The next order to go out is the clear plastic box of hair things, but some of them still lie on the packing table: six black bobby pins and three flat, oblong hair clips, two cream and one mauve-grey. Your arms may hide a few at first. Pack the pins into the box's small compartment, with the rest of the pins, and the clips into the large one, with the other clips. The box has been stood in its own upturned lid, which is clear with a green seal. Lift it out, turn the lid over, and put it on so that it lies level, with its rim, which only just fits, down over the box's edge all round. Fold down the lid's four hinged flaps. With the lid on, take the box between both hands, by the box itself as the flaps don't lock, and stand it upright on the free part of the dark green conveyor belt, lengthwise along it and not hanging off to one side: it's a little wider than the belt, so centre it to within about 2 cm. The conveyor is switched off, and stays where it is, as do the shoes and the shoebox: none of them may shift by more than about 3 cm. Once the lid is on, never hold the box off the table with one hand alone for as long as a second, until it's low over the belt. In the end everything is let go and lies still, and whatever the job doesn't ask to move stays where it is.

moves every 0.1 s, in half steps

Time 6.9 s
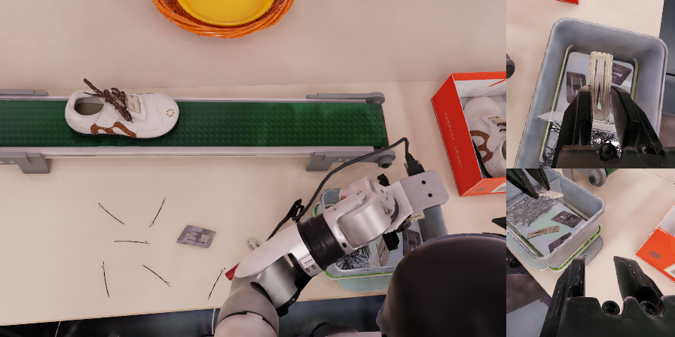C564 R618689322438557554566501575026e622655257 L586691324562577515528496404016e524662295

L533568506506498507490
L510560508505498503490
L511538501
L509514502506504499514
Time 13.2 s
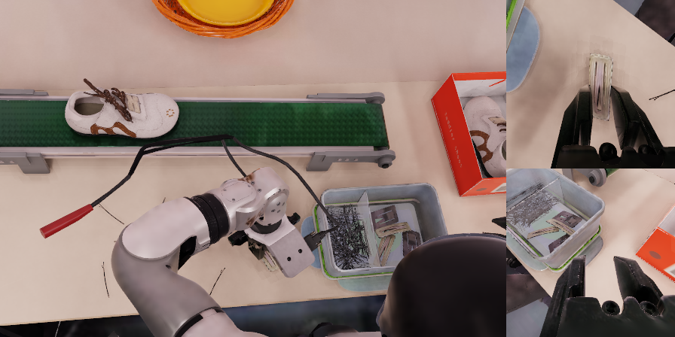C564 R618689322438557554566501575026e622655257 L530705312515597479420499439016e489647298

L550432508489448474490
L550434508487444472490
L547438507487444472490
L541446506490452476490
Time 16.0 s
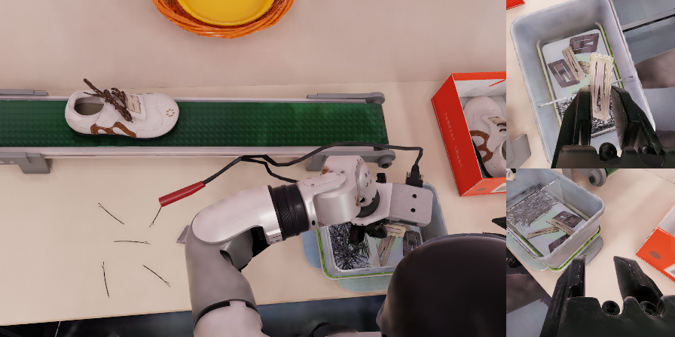C564 R618689322438557554566501575026e622655257 L576685318557582491480503402016e511651304

L594526530495466495490
L570548525495468495490
L536568520497474495490
L516578514501478496490
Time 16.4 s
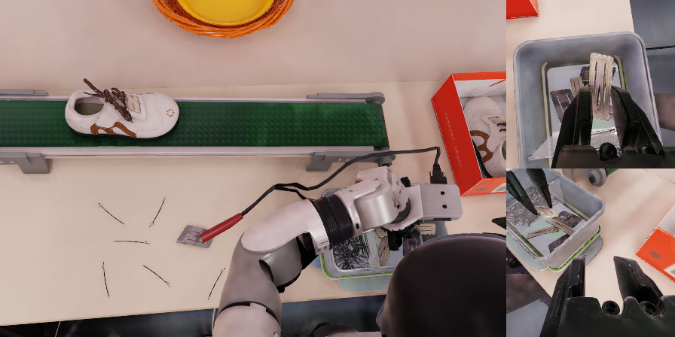C564 R618689322438557554566501575026e622655257 L589694321561579497499497400016e524654301

L501562510503486497490
L503540503503494497490
L504518501506500499514
L506510499504502501513
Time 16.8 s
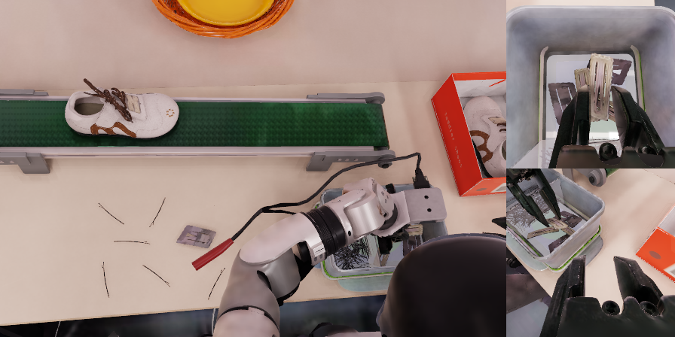C564 R618689322438557554566501575026e622655257 L588701322563578501505497400018e524658299

L505502497504504501510
L505502495
L503500495
L503500495
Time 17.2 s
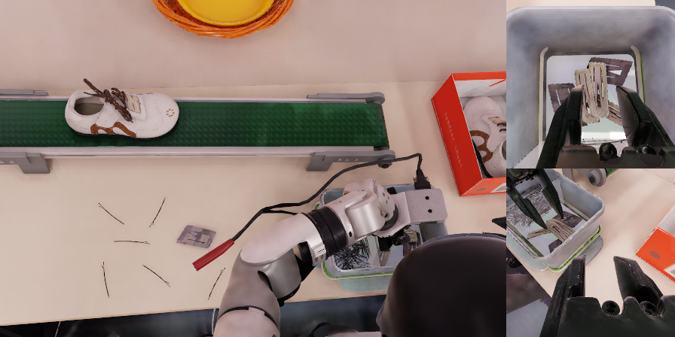C564 R618689322438557554566501575026e622655257 L589701322562578501505498400027e524658299

L503500495
L489492497
L475482498501502504500
L441458494498502509500
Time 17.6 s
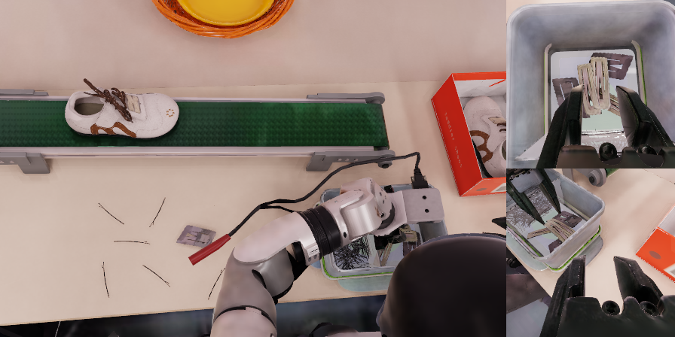C564 R618689322438557554566501575026e622655257 L585699323561579503504501400027e520658299

L417436490497502511500
L392428488497502513500
L384432482495506514500
L372456483495506514500
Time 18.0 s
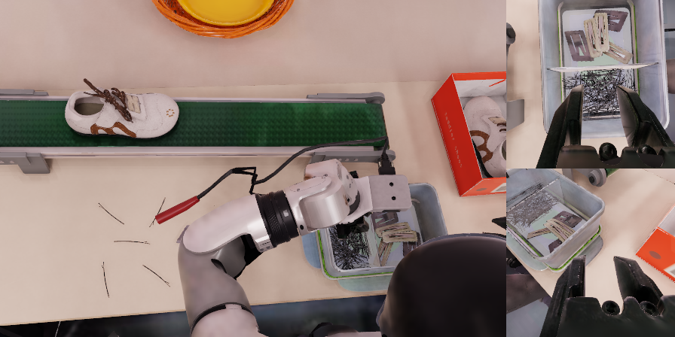C564 R618689322438557554566501575026e622655257 L564689323552585503503501400027e505653302

L366474485495504514500
L366486485497504511500
L366490485497506511500
L368494486498508509500
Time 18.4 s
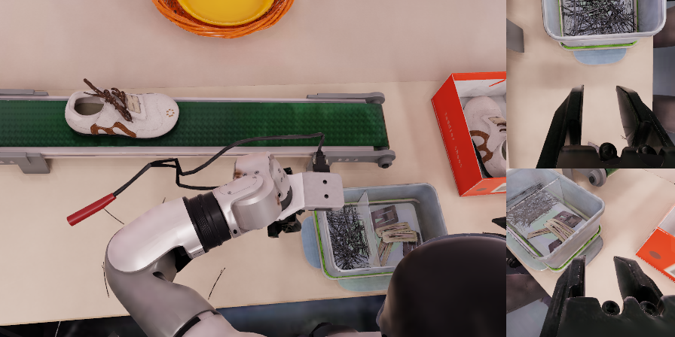C564 R618689322438557554566501575026e622655257 L537687321543590500502499400027e486646295

L368496490499508511500
L367508495501506510500
L366518499501504512500
L363532504503504514496
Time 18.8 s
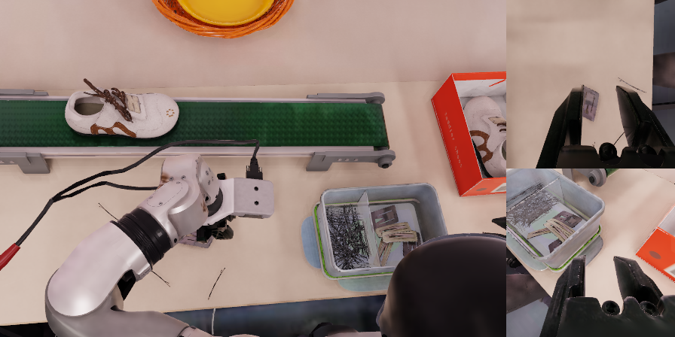C564 R618689322438557554566501575026e622655257 L513691318536593497499497400027e474640284

L361538506503504514500
L359542505502504514494
L356542502502502516500
L372536500502500516500
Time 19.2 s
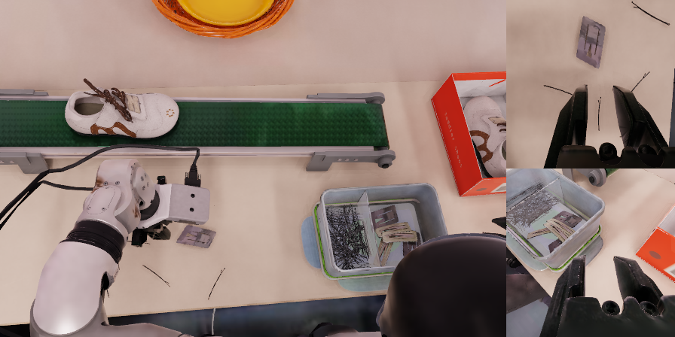C564 R618689322438557554566501575026e622655257 L491699319529596497496498400021e472639279

L386530496502498514500
L417520497501498510500
L439514495498498507500
L462506495499496504500
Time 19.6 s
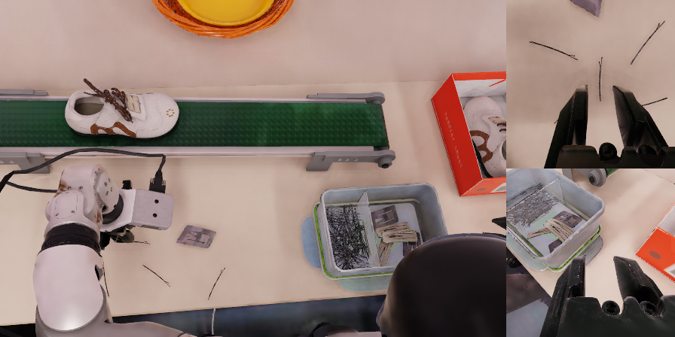C564 R618689322438557554566501575026e622655257 L479703319524597497494498400021e473641280

L477500498
L483496498
L483496498499494504500
L483496498499494504500
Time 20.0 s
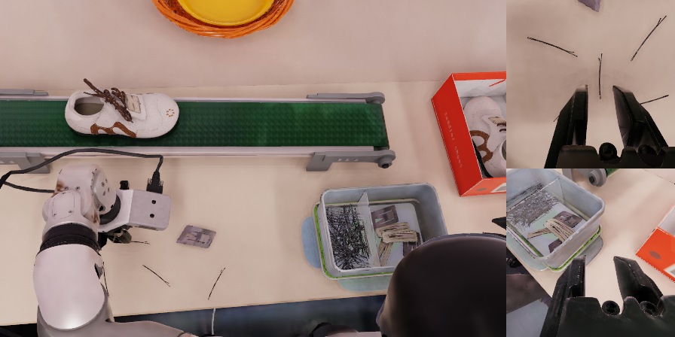C564 R618689322438557554566501575026e622655257 L478703318524597497494498400021e473641280

L483496498499494502500
L489498499
L494498500
hold
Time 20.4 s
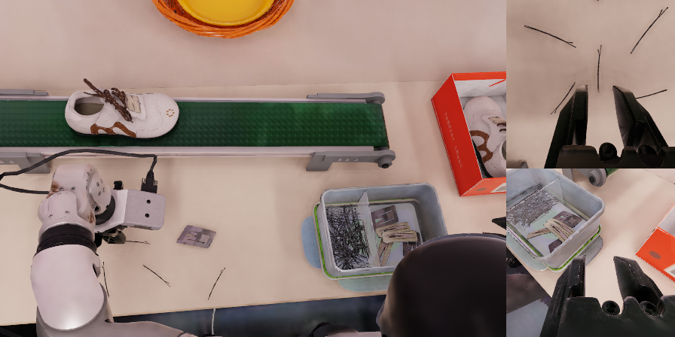C564 R618689322438557554566501575026e622655257 L476703318522597497496498400021e473641280

hold
L506512499500502500500
L512528497
L516536496500504500500
L513536495
